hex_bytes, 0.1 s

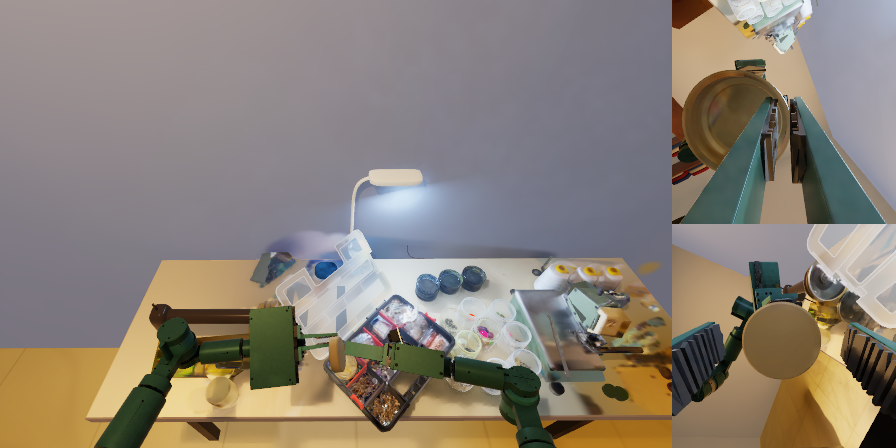R 38 634 276, -95 16 26, 25 91 33, 80. L -12 638 300, 99 -2 10, -10 -42 90, 9. Base. Camera 902, 0 71 71, 100 1 0

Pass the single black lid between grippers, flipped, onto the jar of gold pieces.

7F481F8057EE7F87F200F800800800800800800EF7800800800
